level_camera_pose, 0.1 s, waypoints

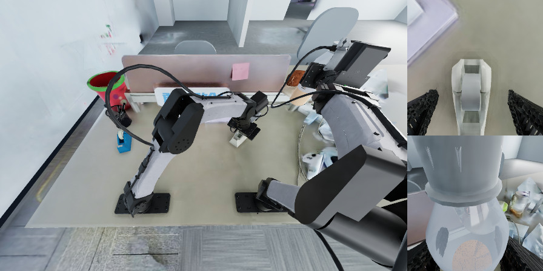R 408 228 447, 39 19 90, 92 0 -40, 60. L 200 506 394, 27 92 27, 72 -1 -69, 93. Camera 558, 0 81 59, 100 0 0
R602557362539519590592500460060 L550627349527592527572499431093

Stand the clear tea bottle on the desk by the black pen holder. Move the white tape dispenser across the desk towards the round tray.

R602557362540519590591500459021 L548632347523595523571500430094
